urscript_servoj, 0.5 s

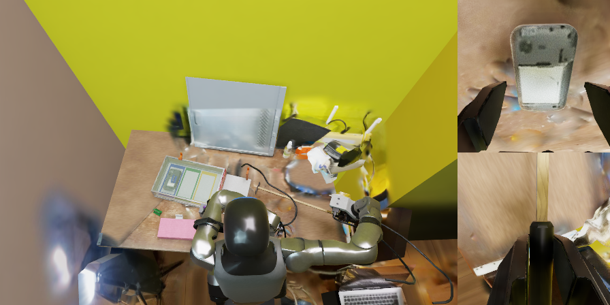R joints 29 -98 -7 19 37 -12 65, 160 -373 111, 10 23 -97, 90 -44 -1, 18. L joints -95 -1 -102 2 17 -5 -64, 136 -101 31, 6 -3 -100, 47 89 0, 73. Camera -143 41 1156, 50 1 -87, -3 -100 -2
servoj([0.5015, -1.7064, -0.1160, 0.3380, 0.6515, -0.2049, 1.1326]) # right
rq_move(199) # right
servoj([-1.6522, -0.0147, -1.7859, 0.0434, 0.2912, -0.0836, -1.1192]) # left
rq_move(29) # left

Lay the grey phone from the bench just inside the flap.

rq_move(255) # right
servoj([-1.6224, -0.0377, -1.8199, 0.0763, 0.3132, -0.0758, -1.1017]) # left
rq_move(27) # left
